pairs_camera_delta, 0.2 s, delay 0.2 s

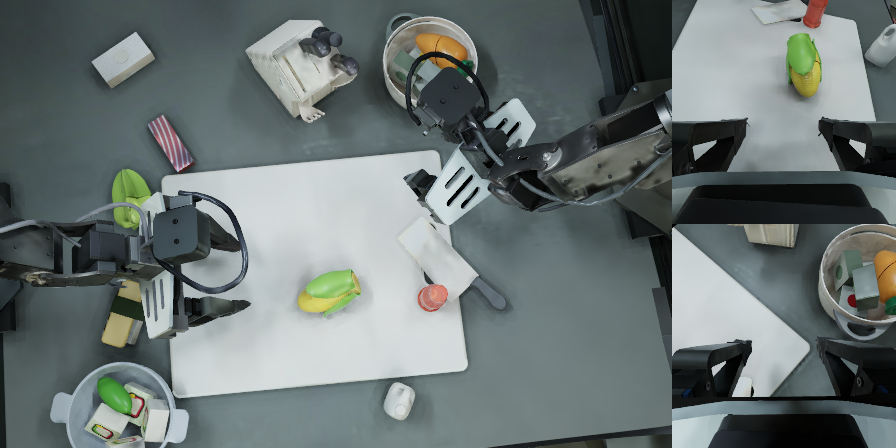R 112 -78 812, -44 -17 88, 67 -71 20, 63. L -116 61 789, 75 13 64, 16 92 -37, 60. Camera 846, 0 -20 -98

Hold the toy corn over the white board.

R: position x=+0 y=+0 z=+0 | L: position x=+44 y=+34 z=+14 rotation rx=+8.3 ry=+12.5 rz=-11.3 grip=-8
